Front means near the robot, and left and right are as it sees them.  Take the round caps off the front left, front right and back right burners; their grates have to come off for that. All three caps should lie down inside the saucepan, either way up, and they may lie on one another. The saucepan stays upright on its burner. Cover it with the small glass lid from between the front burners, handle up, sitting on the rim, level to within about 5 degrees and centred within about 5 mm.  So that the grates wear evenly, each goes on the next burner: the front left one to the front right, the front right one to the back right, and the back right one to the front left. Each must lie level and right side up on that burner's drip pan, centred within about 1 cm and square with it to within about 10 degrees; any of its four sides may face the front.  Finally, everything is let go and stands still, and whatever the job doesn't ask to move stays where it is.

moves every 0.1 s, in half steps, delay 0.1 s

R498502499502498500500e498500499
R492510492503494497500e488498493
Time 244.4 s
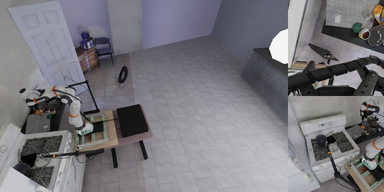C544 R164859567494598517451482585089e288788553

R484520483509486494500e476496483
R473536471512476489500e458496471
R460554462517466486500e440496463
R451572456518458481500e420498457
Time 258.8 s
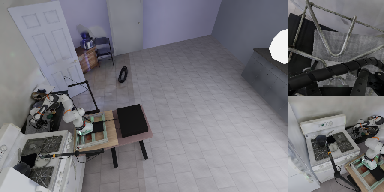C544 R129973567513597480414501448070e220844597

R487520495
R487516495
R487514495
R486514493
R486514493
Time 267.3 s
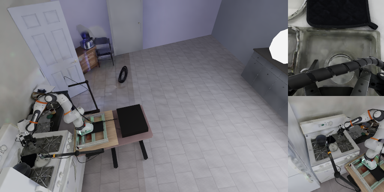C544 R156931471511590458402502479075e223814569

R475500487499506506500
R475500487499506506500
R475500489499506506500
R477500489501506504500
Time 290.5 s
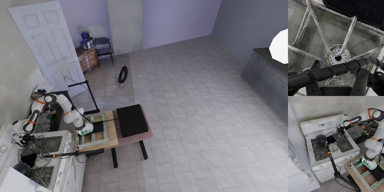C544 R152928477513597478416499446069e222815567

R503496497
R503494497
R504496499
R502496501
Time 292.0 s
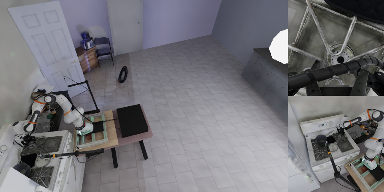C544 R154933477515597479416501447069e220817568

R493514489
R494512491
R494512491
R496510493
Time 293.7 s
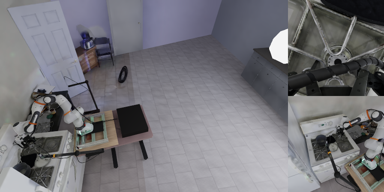C544 R153934476513597478415500447074e219818566

R501502504507500503500
R500500502507500504495
R500498500509500504490
R502500500510500506493
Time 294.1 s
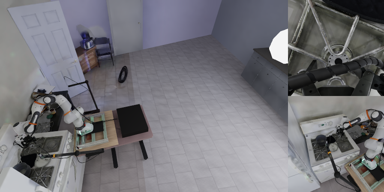C544 R153935476512597480415500447073e219817565

R503502503512500506500
R503502503512500506500
R503502503510500506505
R503502503510500506505
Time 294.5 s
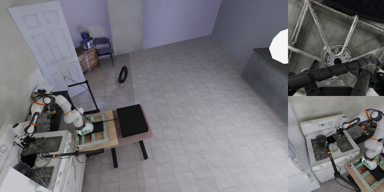C544 R152935476510598483415500447077e220816563

R503502503507500504510
R505500503507500503507
R503486505505500503509
R501474506
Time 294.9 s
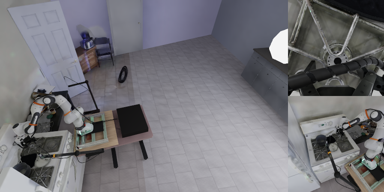C544 R152934476509599485415500447088e221815562

R502460508
R504448507
R506448507
R510454510
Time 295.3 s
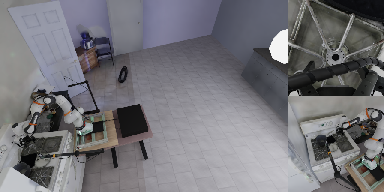C544 R150929477505599487415497447089e223812561

R514464507500502492500
R515470505498500492500
R517478502498500492500
R516482500498500492500
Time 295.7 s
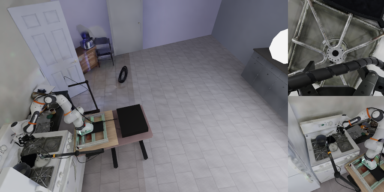C544 R150926478505599487415497447089e224811562

R516486500498500490500
R516488500498500490500
R516488500498500492500
R514486499496498493500
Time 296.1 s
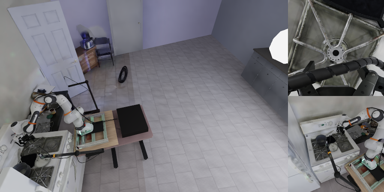C544 R151926478506599488415498448089e225810562

R510488500497498495500
R506492501
hold
hold
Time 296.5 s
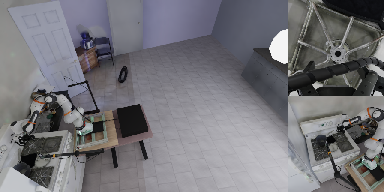C544 R152924478508599487415500448089e225810563

hold
hold
hold
hold
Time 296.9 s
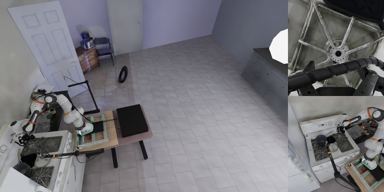C544 R152924478508599487415500447089e226810563

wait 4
R526502496495500497500
R550500495493500496500
R595500494488502493500
R627498497484502491500
R650498502482502492500
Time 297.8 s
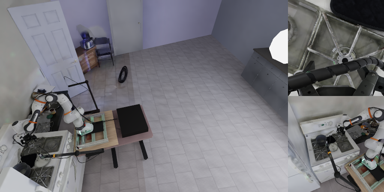C544 R167924475515597479415502447089e230808569

R662500508482504494500
R669502510482504494500
R668504508482504494500
R654518508483504496500
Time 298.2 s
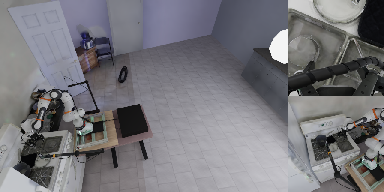C544 R193923476522593471416503447089e240805577

R638528503483506498500
R604534497485506499500
R574534493488506501500
R539528491492506502500
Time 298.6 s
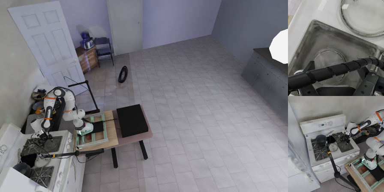C544 R210929478524591466415503447089e245804582

R518522490495504503500
R500518492495504505500
R494514491497504505500
R490510490497502507500
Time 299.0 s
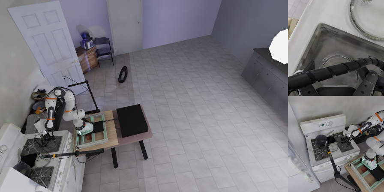C544 R214932478525590464415503448089e245804583

R485506489497502507500
R483502490497502507500
R483502490499502506500
R483502490499502506500
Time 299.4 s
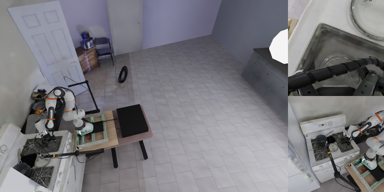C544 R215933478525590464415503448089e245804582

R483502490499502506500
R484502491499500506500
R487502497
R490500500
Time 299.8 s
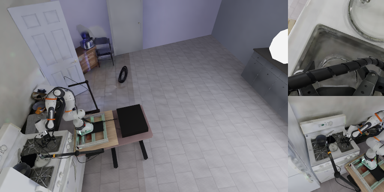C544 R214933476523590462415500448089e244804582

R492500502
R494500501
hold
hold
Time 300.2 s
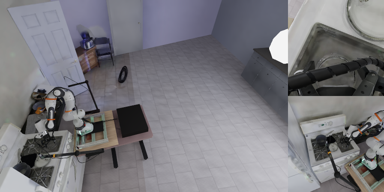C544 R212933476522590463414500448089e244804582

hold
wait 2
R499510502
R497522507
R496528507
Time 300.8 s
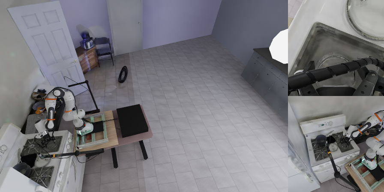C544 R212934477522590463414500449089e243804581

R496530507
R497524505
R497518505
R499512502
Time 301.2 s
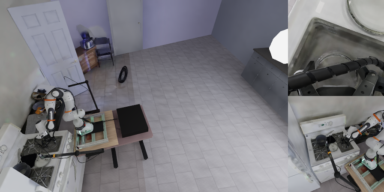C544 R212938478522590463413501450089e241805579

R499506502
R499504502
hold
hold
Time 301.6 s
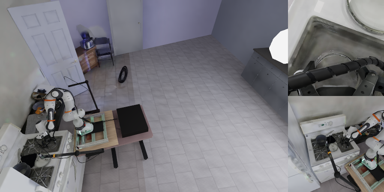C544 R211938478522590463413501450089e240805579

hold
R502502501499498502477
R502502501500498500477
R504500501500500500480
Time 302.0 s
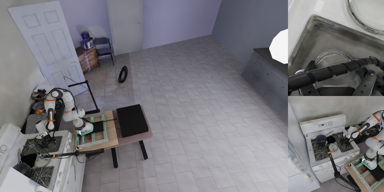C544 R211938478522591464414501448083e240805579

R500500500500500500483
R500500500500500500483
R500500500500500500483
hold
R500486500
R500472498
R497438486502500501490
R497406478505500503490
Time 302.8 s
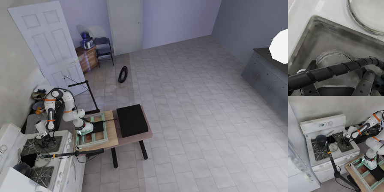C544 R211935477521591465415499447083e243804580

R493372463507502503490
R493348452509504502490
R484344430508506500490
R475346411506508499490
